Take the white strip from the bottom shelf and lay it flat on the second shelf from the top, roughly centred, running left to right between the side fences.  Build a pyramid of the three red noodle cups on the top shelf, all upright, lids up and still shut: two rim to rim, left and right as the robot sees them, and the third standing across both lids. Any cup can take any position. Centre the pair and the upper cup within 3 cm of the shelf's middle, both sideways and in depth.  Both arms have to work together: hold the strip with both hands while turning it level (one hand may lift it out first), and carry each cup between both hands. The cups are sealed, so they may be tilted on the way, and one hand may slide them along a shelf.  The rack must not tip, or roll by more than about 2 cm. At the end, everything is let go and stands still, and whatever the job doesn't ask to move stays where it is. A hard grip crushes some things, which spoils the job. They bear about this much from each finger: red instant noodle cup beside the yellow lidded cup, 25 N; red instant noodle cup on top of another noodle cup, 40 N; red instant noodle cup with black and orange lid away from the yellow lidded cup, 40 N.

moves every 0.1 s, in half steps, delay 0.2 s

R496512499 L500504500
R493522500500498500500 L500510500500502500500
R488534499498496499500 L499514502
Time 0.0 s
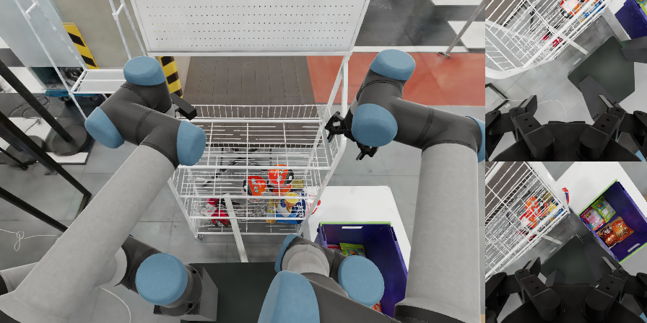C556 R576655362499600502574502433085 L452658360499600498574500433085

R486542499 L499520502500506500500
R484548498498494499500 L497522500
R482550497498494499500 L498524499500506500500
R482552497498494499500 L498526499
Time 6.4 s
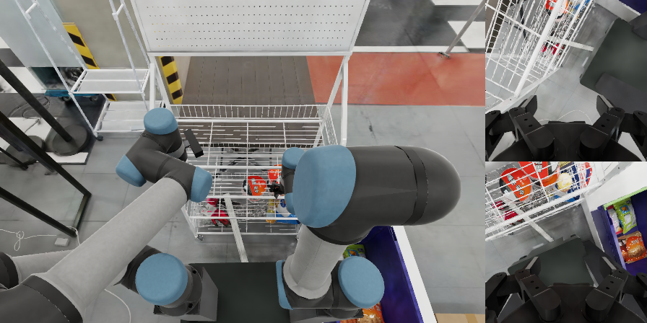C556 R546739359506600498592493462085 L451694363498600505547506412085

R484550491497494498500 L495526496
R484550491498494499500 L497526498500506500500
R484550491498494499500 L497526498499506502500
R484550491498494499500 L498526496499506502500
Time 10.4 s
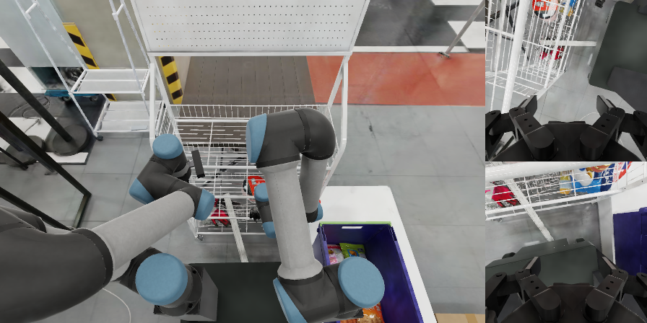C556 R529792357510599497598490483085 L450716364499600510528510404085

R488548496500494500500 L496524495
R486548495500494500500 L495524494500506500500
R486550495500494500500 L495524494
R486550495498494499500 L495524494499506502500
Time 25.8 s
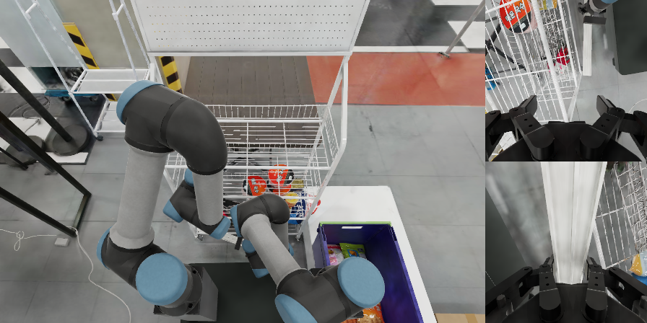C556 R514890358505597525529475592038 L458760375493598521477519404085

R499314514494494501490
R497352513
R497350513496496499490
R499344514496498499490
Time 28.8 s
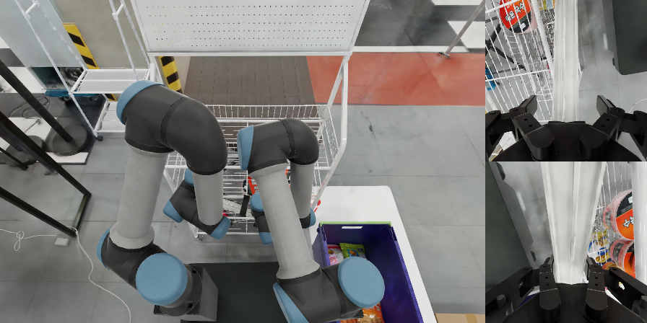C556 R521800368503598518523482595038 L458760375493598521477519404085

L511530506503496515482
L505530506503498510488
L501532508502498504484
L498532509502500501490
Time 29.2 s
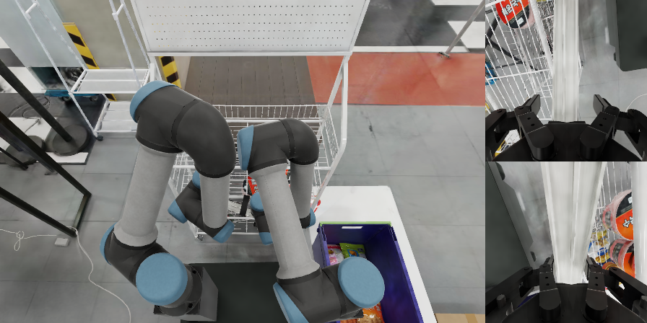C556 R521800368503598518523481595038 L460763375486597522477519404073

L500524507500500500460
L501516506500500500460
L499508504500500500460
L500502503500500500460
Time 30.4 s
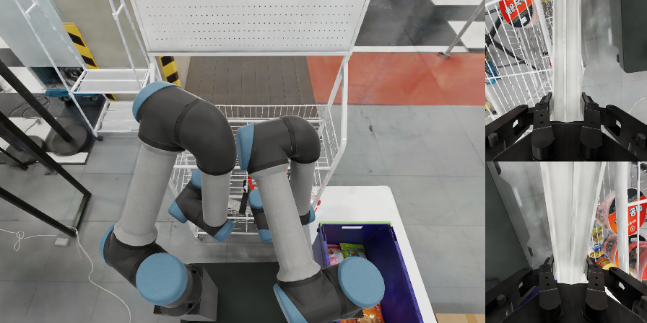C556 R522792370510597520521478595038 L459762378490597524479522405038

R507444523508500483490 L494478518509500482490
R506448522508500483490 L493482515508500483490
R506450522508498483490 L493484515508498483490
R506454525511498483490 L492492517511498483490
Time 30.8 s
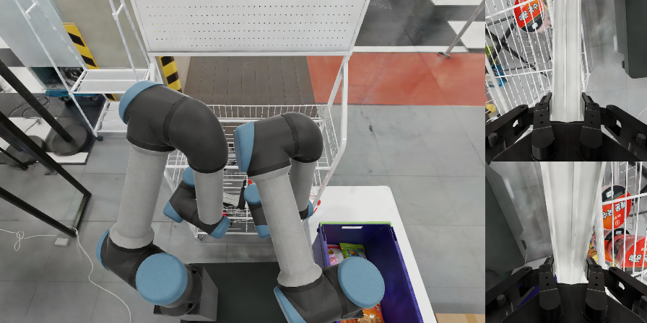C556 R523785373516596523520474595038 L458759380497596527480526405038

R507456530512498481490 L493498520512498481490
R507460533513498480490 L492504524515498481490
R505460536516498479490 L493508525516498479490
R506464535515500481490 L493508525516498479490
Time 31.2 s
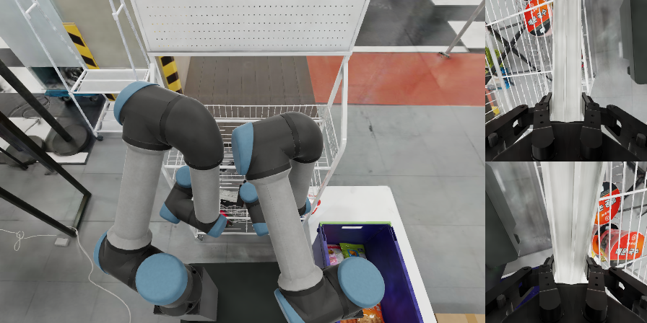C556 R524780376522594527517469594038 L458758381503595531483531406038

R505470539516500479490 L494514528517498481490
R506474542517498481490 L496518532517498481490
R505478546517498481490 L495522536517498481490
R504484538514498485490 L497518530514498485490
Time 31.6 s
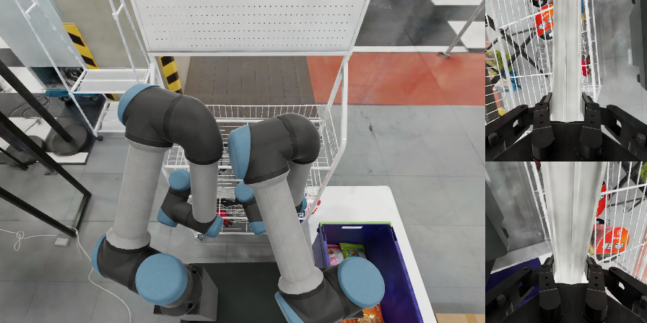C556 R525776380530590532514462592038 L457760384511592536486538408038

R502490537514498485490 L497520530515498487490
R502494537514498488490 L497524533514498488490
R502498540515498487490 L498526536515500487490
R502500534513500490490 L500522530513500490490
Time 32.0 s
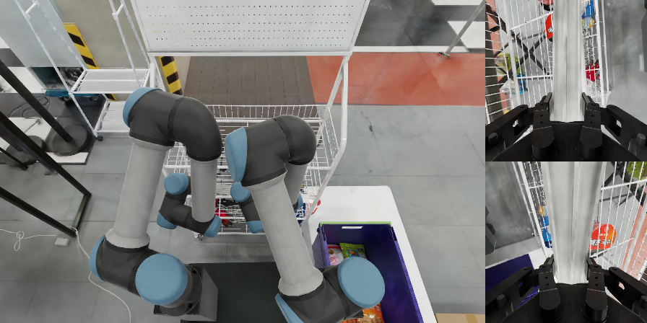C556 R526774386536585539510455589038 L457762388517589543490545411038

R502502537513500490490 L499524532513500490490
R502504537512500491490 L500524533512500491490
R502506540512498491490 L500526536513498490490
R502504534510498493490 L501522531510498493490
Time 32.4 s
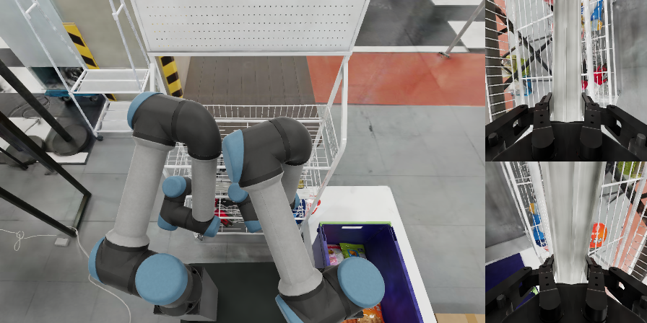C556 R526774390540581543508450586038 L457765392521585548492550414038

R502506534510498493490 L500522533510498493490
R502506537510500493490 L500522536510500493490
R502508540512500491490 L501524538513500493490
R500506533510500493490 L500520533510500493490
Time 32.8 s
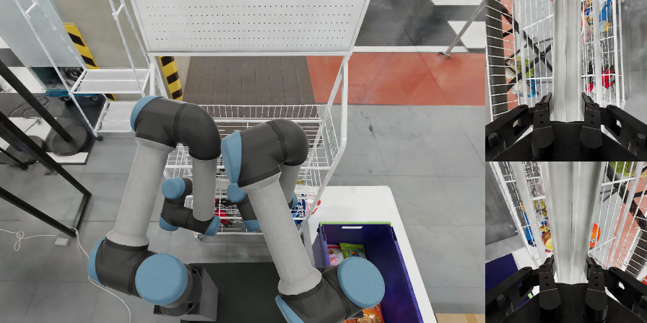C556 R527775394541578547506446584038 L457768395523583551494554416038

R502506534510500493490 L500520533510500493490
R502508534510500493490 L502520534510500493490
R502508537510500493490 L501522538510500493490
R501508531509500494490 L500518533509500494490
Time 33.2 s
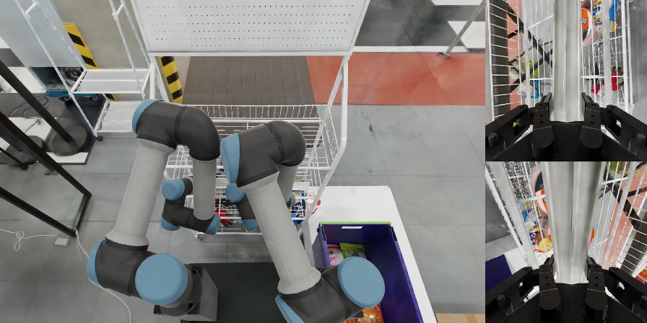C556 R527776399544574550505442581038 L457771400526579555496558419038

R502508534509500494490 L502518534509500494490
R502508537509500494490 L502518537509500494490
R502510540509500494490 L502520540511500496490
R503508532508500496490 L502516534508500496490
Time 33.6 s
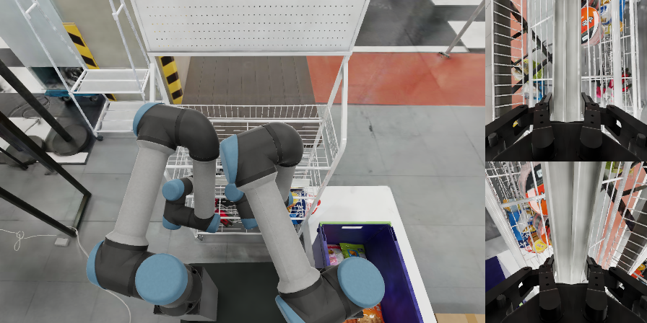C556 R527777402545572553504439579038 L457773403527577558497561421038

R503508532508500496490 L503516535508500496490
R503508532508500496490 L503514535508500496490
R503506532508500496490 L503514535508500496490
R501506531507500498490 L502514534508500496490
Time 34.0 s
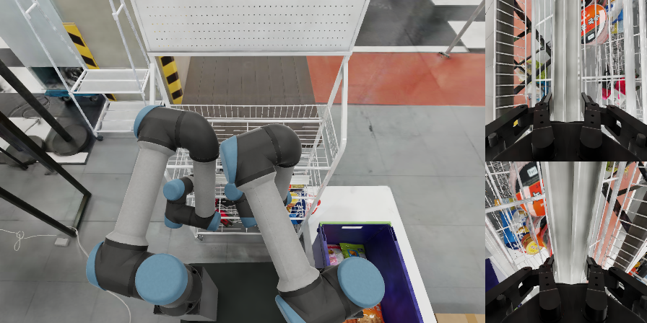C556 R527778407547569556502436577038 L457776408529574561498564423038

R501506526 L501510528507500498490
R500506523504500498490 L501508526
R500504523 L501508526504500498490
R501504521504500498490 L502508524504502498490
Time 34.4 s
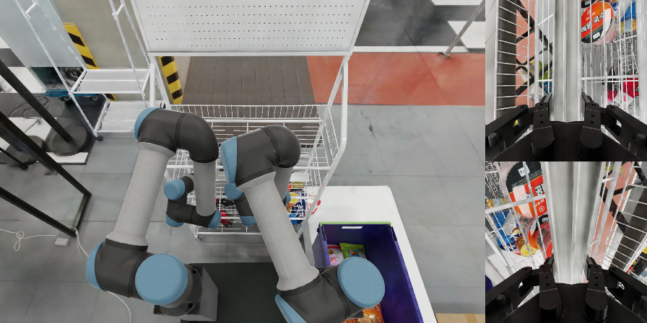C556 R528778411547567557502434575038 L457777412530572563499566425038

R501504521 L502508524
R503504520504502498490 L503508522504502498490
R501504518 L501506521
R501504516 L501506518
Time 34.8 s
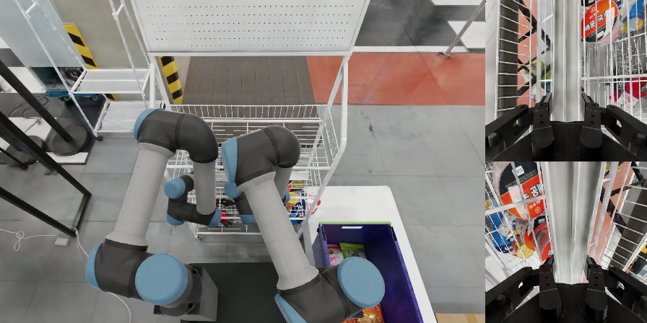C556 R528779413548566558502433574038 L458778414530571564499567426038

R502504514502500497490 L501506516
R502506511 L500506513503500500490
R501506508 L502508511
R500508507 L501508508
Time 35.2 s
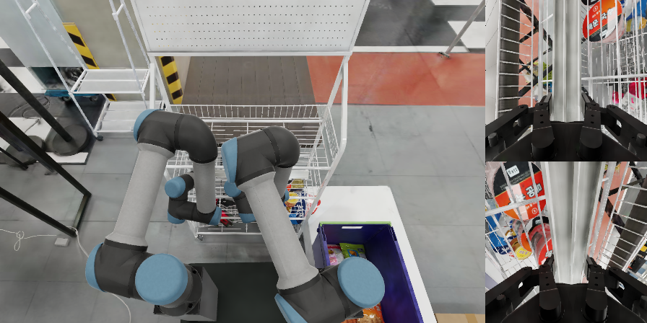C556 R528779415549565559502432573038 L458779417531570564499568427038

R501508506 L502508507
R501508506 L501508506
R502508504 L501508506
R502508504501500498490 L501508506
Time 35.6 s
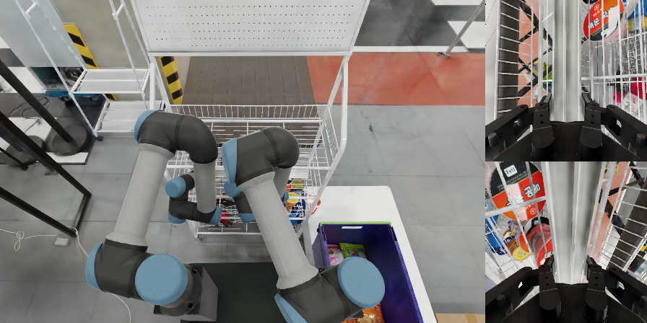C556 R528780416549564559501432573038 L458780417531570565499568427038

R500508503 L501508506
R500508503 L501508506
R500506503 L501506506501500498490
R500506503 L501506506
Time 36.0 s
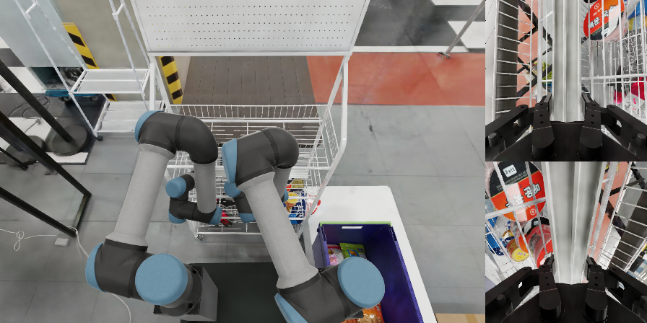C556 R528781416549564559501432573038 L458781418531570565499569427038

R500506503 L501506506
R499506504 L501506506
R499508504 L501506506
R500506503 L501506506
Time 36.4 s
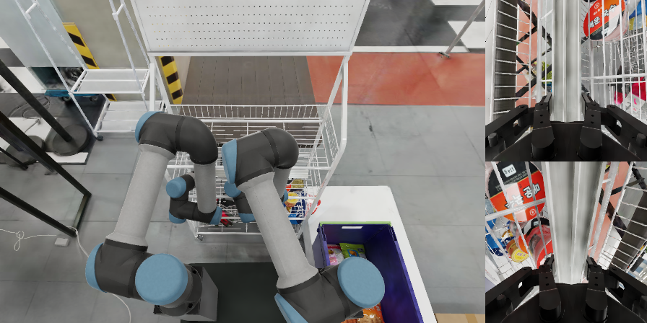C556 R528782417549564559501431573038 L458782418531569565499569427038

R500504503 L502504504
hold
hold
hold
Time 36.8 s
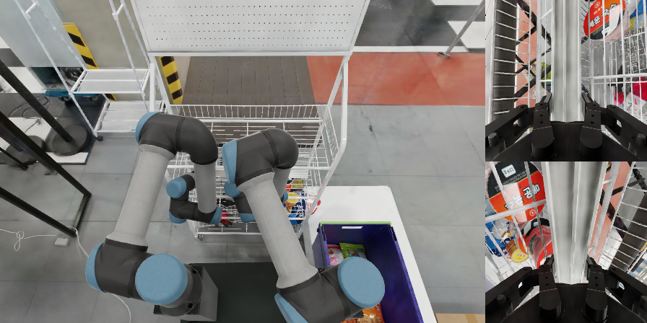C556 R528782417549564559501431573038 L458782419531569565499569427038

hold
R500498500502500501516 L500496500501500498516
R500494500502500501516 L500492500501500498516
R500494500502500501516 L500490500501500498516
R498494499500500500516 L500492500500500500516
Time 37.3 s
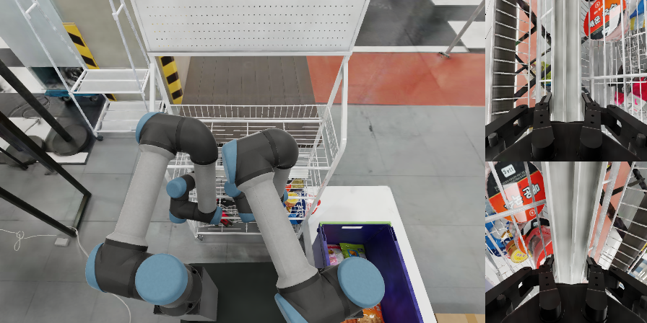C556 R528782417549563560501431573038 L458782419531569565499569428038

R481472478500500500516 L489468479500500500515
R464452458 L477446455
R465448453503502502500 L477446445498500499500
R471452455504502505500 L481452443497500498500
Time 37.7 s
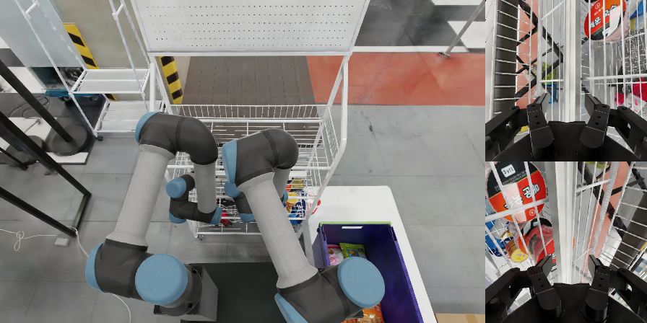C556 R527781416549563560501431573054 L457781418531569565499569427054

R482462461507502508500 L487462445496500495500
R490470467506502509500 L492472448495498494500
R493476470507502510500 L496476449493498492500
R494480478507502508500 L498482460494498495500
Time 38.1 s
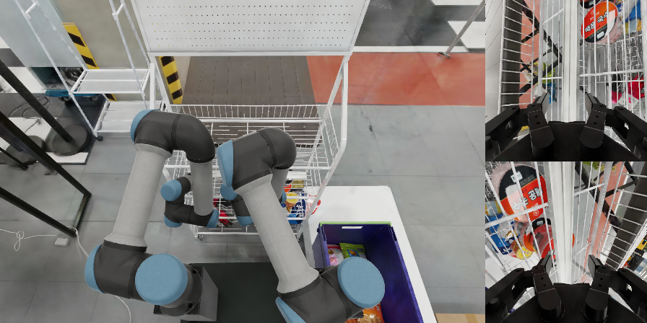C556 R524776411548564560503430572054 L455776411532570564500568426054

R494484478506502509500 L496484462494498495500
R494484478507504510500 L494486462492498494500
R495486476507504510500 L492488458493500492500
R495486474509504512500 L490488454492500491500
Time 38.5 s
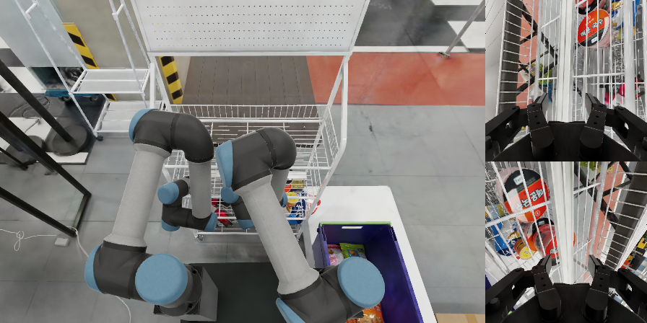C556 R524775408547564561505429570054 L455775406533571562502566425054

R495486474509504512500 L489488452492500491500
R494488478507502510500 L492490461493500492500
R494488478507502510500 L489492462493500492500
R495490476507502510500 L489492462492500491500
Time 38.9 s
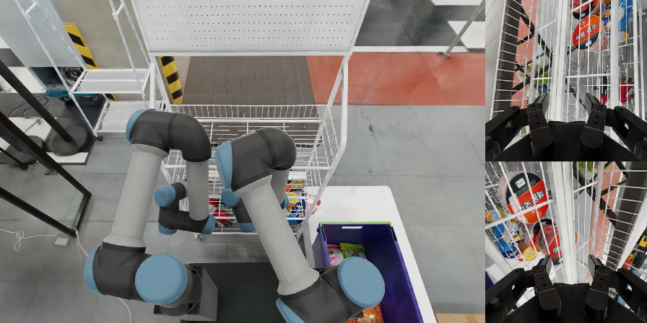C556 R524774404545564562510427568054 L454774400536572560505562422054

R495490474507502510500 L486494459492500491500
R495490474509504512500 L486496456490500490500
R495492471509504512500 L485496453490500490500
R495492476507502510500 L488496460492500491500
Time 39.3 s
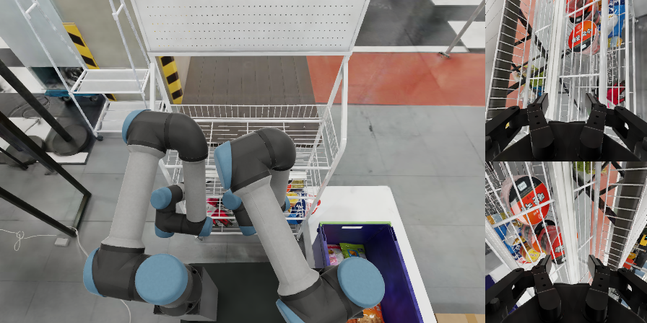C556 R524773402544564563513426566054 L453773396538572558506560420054

R497494475507502510500 L486498459492500491500
R497496475506502512500 L484500458492500491500
R497498470506502512500 L484502455490500490500
R496500469506504512500 L484502452488500489500
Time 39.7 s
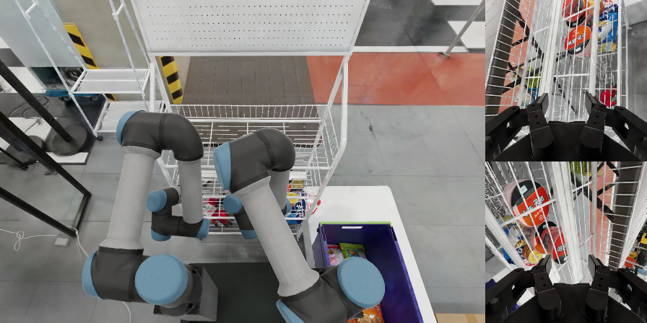C556 R523772399541564565518424563054 L451773391542573555509557418054

R497502468507504513500 L482504451488500489500
R496502472506504509500 L486502459490500490500
R496502472507502510500 L483504459490500490500
R497504470507502510500 L482506458490498490500
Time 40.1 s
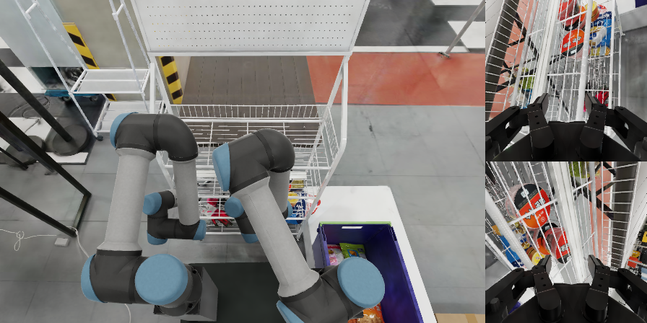C556 R523772396539564566522424561054 L450773387545573552511553416054

R497504468506504512500 L481506455490498487500
R497506468507504513500 L478508453490498487500
R497506465507504513500 L478508453488498486500
R496504472507504510500 L482506461490500490500
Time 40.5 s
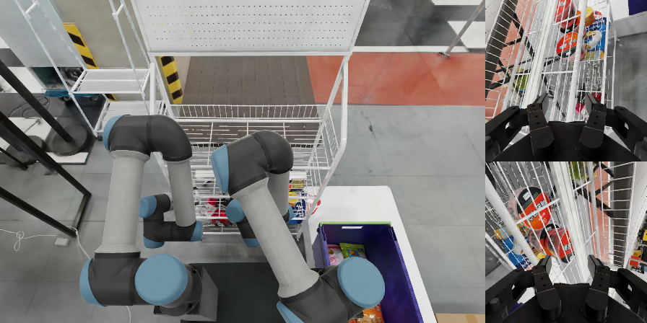C556 R523773393537564568526423558054 L448774382548572550514550414054

R497508470506504512500 L478510463490500487500
R497510470507504513500 L475512466488498486500
R497514468509504514500 L471514465488498483500
R497516465511504516500 L468516466487496480500
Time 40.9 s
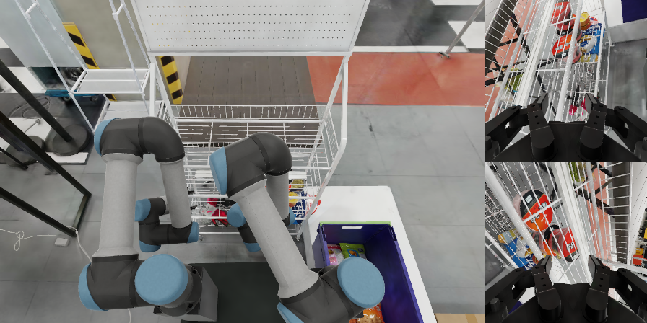C556 R523773390536563569531423555054 L445775377551572547517545412054

R497518465511504516500 L467518467487496480500
R497514470507504513500 L474514475491496486500
R498516473507504513494 L473518479492496484492
R498520473507504513494 L472520484492496484492
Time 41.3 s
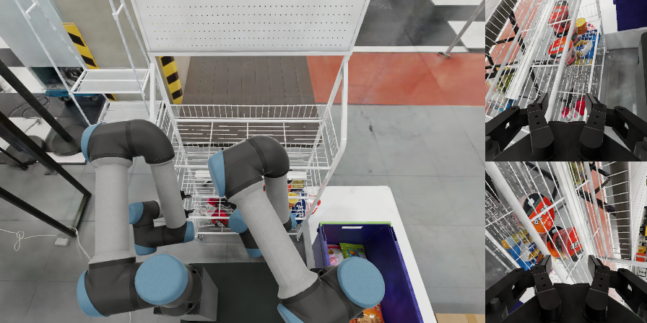C556 R523775386533562571537422551054 L442776374556570544521539411054

R498524473509504514494 L469524484492494481492
R496526472509504517490 L468528486491494478490
R496528472509506517500 L465530486490494477500
R497522478509504514500 L473524489492494481500
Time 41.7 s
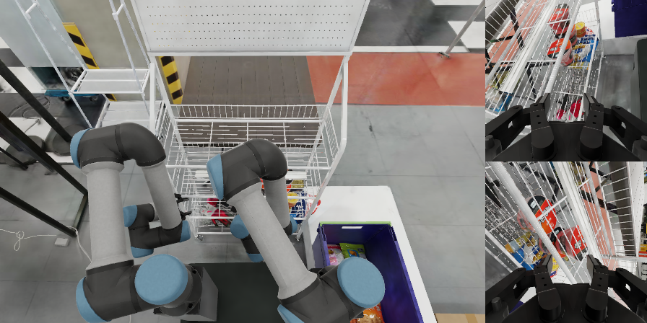C556 R522777383531562572542423548049 L439779371560568543525535410047

R496524479509504514492 L476528492493494482492
R497526480509504514494 L478532493493492482494
R496528479509504514500 L479536494495492481494
R497530478511504516500 L478540496494490478494
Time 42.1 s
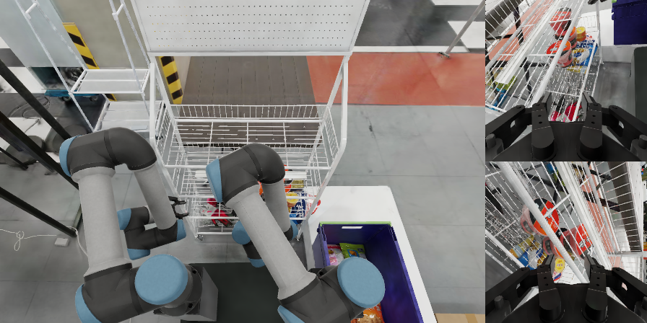C556 R522781380528561574548424544044 L435782370565563542531529409044

R497532478511504516500 L478542496494490478500
R496524482507504513500 L482534497496492482500
R497524485507504513493 L487536497497492485493
R497524488507504513493 L493538500497492485493
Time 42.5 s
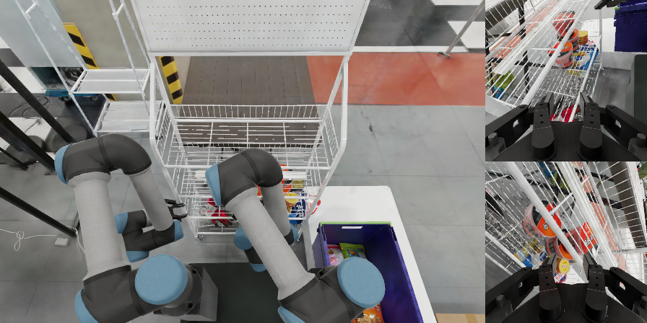C556 R522784378526559576554425539040 L433787370568559543537524410038

R497526488509504514493 L494542501497492485493
R497528488509504514490 L497546500495490484490
R497530488509504514500 L497548500495490484500
R497524490507504513500 L499538502495492486500
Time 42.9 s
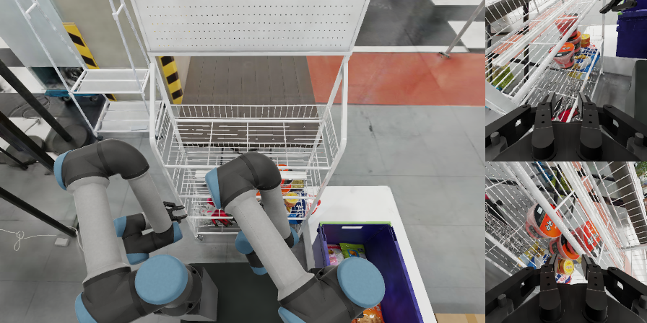C556 R522787376524558578558427536034 L432791370570555545540521411032

R498524493507502513494 L500538503497492488494
R498524496507502513495 L503538502497492488500
R497526498507502513500 L505542504497492488500
R497528500507504513500 L505544504498492486500
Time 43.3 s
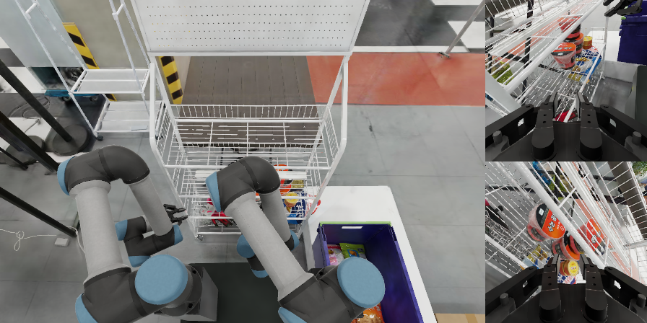C556 R522790375523557579562429533030 L432796370572552546545516412028

R497530500507504513500 L506546505498492486500
R499524502507504510500 L505538504498492489500
R499524502507504510494 L505538504498492489494
R499524504507504510494 L506538505498492489494
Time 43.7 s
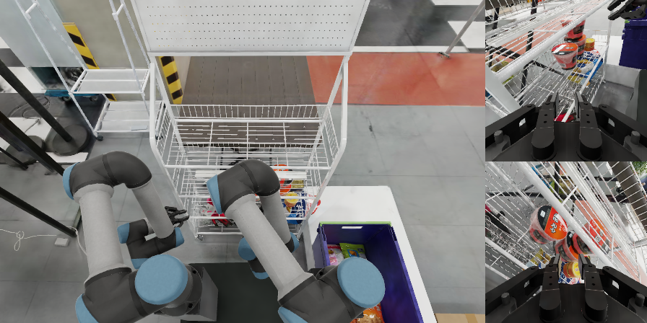C556 R522793375520555581567432530026 L433802371573548548549512414025

R499526504507504513494 L506542505497492488494
R500528507507504513490 L508544506497492488490
R500528507507504513500 L509546504497492488500
R500522507507502510500 L508536503497494490500
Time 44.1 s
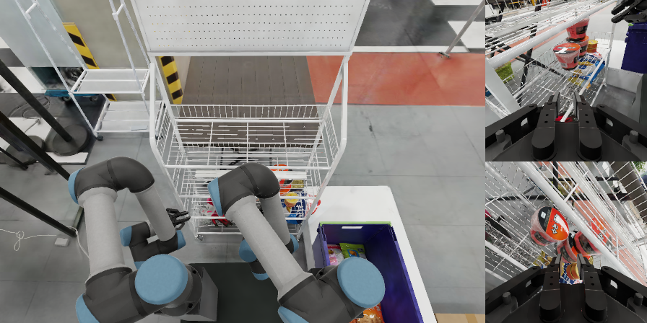C556 R521796375519553582570434527020 L433807371574545550552509415019

R500522507507502510494 L509536504497494490493
R500524507506502512500 L509538504497494490500
R500526510507502513500 L511540506498494489500
R500528510507504513500 L512544507497494488500
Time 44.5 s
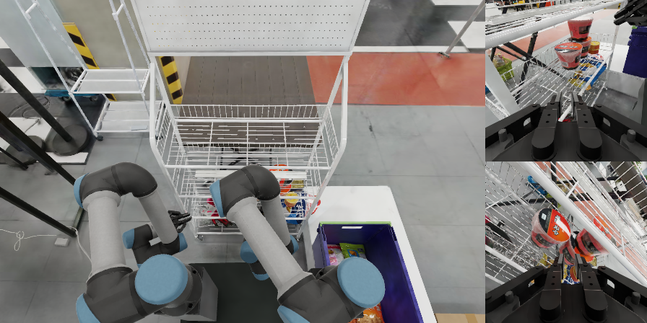C556 R521799376518552584573436524016 L434811372574543552555506416015

R500528510507504513500 L512546507497492488500
R500524507507504510500 L511536506497494490500
R501524508506504512494 L512536504497494490494
R500524510506502512494 L512536504497494490494
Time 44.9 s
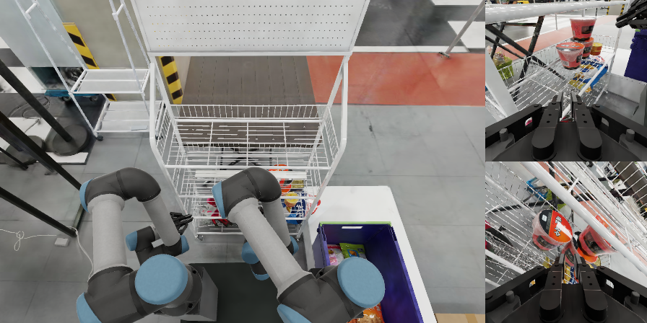C556 R521802377516550585576439521014 L435816372575540553557502418012

R500526510507502513494 L514540505498494489494
R499528512507502513490 L515542507498494489490
R500530513509504514500 L515544507497494488500
R500524510506504512500 L514536505497494490500
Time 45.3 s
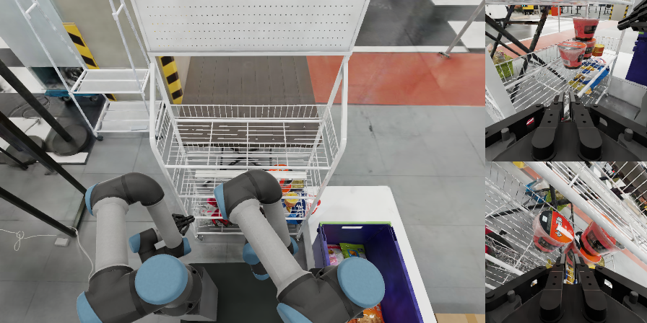C556 R522805378515549586579442519010 L437821373575537555559499420007

R500524510507504513494 L515534507497494490495
R502526511507502513500 L518534509499494492500
R502528511507502513500 L523536510499494492500
R502530514509502514500 L524538511497494490500
